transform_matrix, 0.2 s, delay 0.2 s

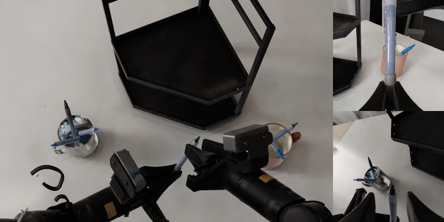R 230 -63 266, 55 69 -47, 49 -72 -49, 35. L 204 -21 181, 57 -78 -24, -78 -61 11, 11. Camera 3 -32 980, 38 5 -92, 12 -99 0
right matrix: 0.678 0.488 0.549 0.230 -0.040 -0.722 0.691 -0.063 0.734 -0.491 -0.470 0.266; gripper: 0.035
left matrix: 0.236 -0.784 0.574 0.204 -0.123 -0.610 -0.783 -0.021 0.964 0.114 -0.240 0.181; gripper: 0.011

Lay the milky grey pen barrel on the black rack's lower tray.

right matrix: 0.704 0.499 0.506 0.221 0.048 -0.744 0.666 -0.089 0.709 -0.445 -0.547 0.255; gripper: 0.036
left matrix: 0.146 -0.811 0.566 0.214 -0.242 -0.584 -0.775 -0.021 0.959 -0.024 -0.281 0.163; gripper: 0.000
